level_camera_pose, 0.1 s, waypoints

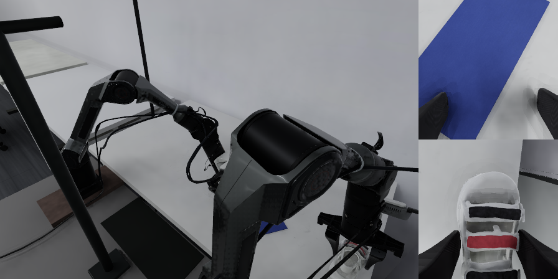R 304 486 262, 14 98 -13, 75 -19 -64, 53. L 79 553 505, 45 79 -43, -68 -1 -73, 88. Camera 569, 0 57 82, 100 0 0
R576621316514598487575481436053 L520638376545579457432499427088

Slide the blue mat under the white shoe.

R576621316514598487575481437014 L520635377545579457432499427088
